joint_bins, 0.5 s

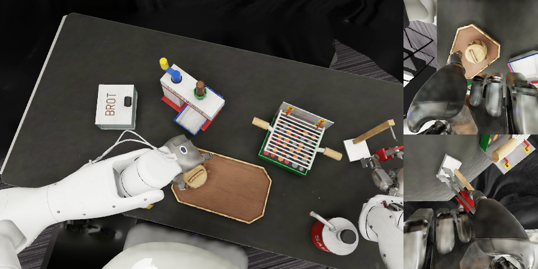R joints 84 -64 -26 87 -49 -40 -28, 572 -364 120, 62 36 -70, -48 88 2, 22, tips -40 -85 199, -37 -113 198, -17 -80 100, 3 -81 93, 21 -87 83. L joints 30 -45 38 115 -121 42 -23, 373 102 95, -9 -3 -100, 95 -30 -8, 79, tips -47 60 201, -46 153 200, -12 80 100, 7 81 93, 26 87 83. Camera 251 30 972, 25 9 -96, 33 -95 0

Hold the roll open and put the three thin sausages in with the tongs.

123 137 132 118 134 124 134 66 128 128 128 128 128 128 128 128 128 128 128 128 128 128 128 128 128 128 128 128 128 128 220 128 128 128 128 128 128 128 128 128 128 128 128 128 128 128
